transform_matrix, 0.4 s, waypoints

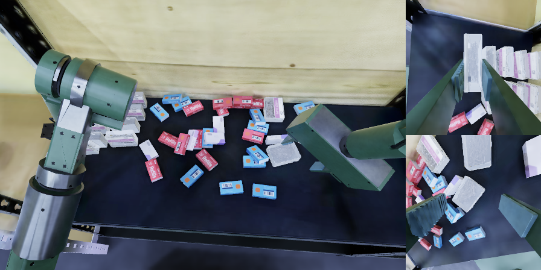R 452 -191 68, 33 14 -93, -57 -76 -31, 77. L 436 287 88, 10 38 -92, 99 9 15, 20. Camera 233 -5 547, 47 6 -88, 6 -100 -3
right matrix: 0.751 -0.573 0.328 0.452 -0.638 -0.758 0.136 -0.191 0.171 -0.311 -0.935 0.068; gripper: 0.077
left matrix: -0.138 0.985 0.103 0.436 0.919 0.088 0.384 0.287 0.369 0.148 -0.918 0.088; gripper: 0.020

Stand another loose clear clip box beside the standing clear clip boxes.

right matrix: 0.929 0.120 0.350 0.435 0.070 -0.985 0.155 -0.187 0.363 -0.119 -0.924 0.068; gripper: 0.078
left matrix: -0.119 0.993 -0.003 0.442 0.901 0.109 0.421 0.290 0.418 0.048 -0.907 0.069; gripper: 0.000
